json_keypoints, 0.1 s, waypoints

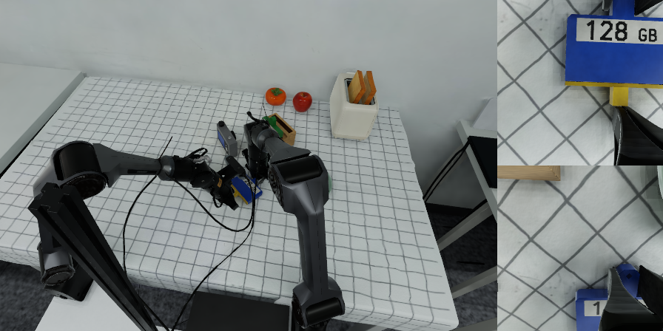R 382 -122 18, 3 -3 -100, -70 -71 0, 22. L 296 -45 16, 27 -26 -93, -69 -72 0, 0. Camera -158 -172 766, 61 9 -78, 16 -99 1
{"right": {"points": [378.6, -118.4, 137.6, 396.5, -107.0, 17.6, 367.2, -136.9, 17.7]}, "left": {"points": [263.8, -13.6, 126.8, 289.5, -51.7, 15.5, 303.3, -37.3, 15.6]}}

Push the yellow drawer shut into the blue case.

{"right": {"points": [377.9, -117.8, 138.1, 399.8, -100.5, 17.8, 359.0, -142.4, 18.5]}, "left": {"points": [254.8, -5.7, 132.1, 282.2, -44.7, 21.5, 295.9, -30.2, 21.6]}}
